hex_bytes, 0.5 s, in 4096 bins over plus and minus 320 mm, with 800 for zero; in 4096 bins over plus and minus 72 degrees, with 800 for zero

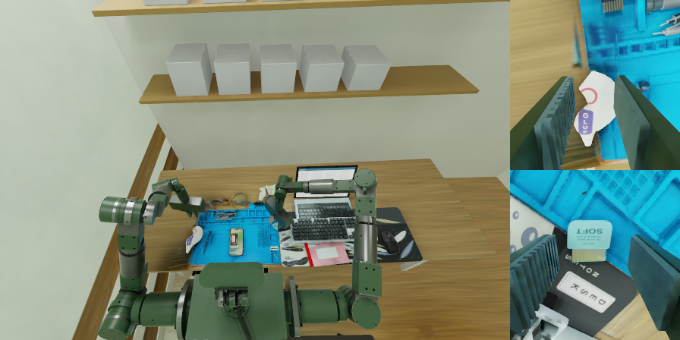R 85 1063 482, -1 100 0, -61 0 79, 47. L -342 987 495, -1 100 1, 99 1 -13, 27. Camera 1114, -2 78 62, 100 3 0

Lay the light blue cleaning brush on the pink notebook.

7EF7E886E806807829751800800800800800800B22
